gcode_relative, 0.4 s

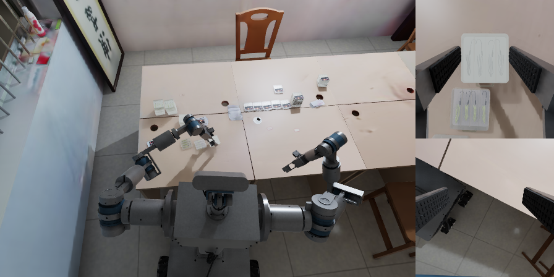R 341 -411 195, 22 4 -97, 57 -82 9, 93. L 557 1 47, 17 -40 -90, -92 -39 0, 65. Camera -183 37 1388, 49 0 -87, 4 -100 2

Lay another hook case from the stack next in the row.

T2 G91 G1 X-6.9 Y-10.4 Z-27.6 A0.2 B-0.2 C-1.8 S59.6
